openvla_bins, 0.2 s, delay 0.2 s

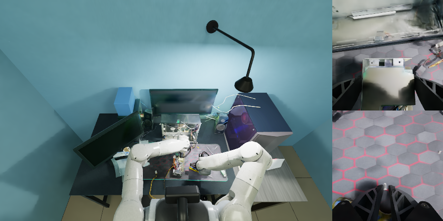R 249 435 1140, 4 35 94, 99 8 -7, 11. L 115 309 1199, 6 35 93, 99 11 -11, 68. Camera 1165, -1 -65 -76

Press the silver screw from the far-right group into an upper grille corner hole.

127 128 127 128 128 128 32 128 128 128 128 128 128 83
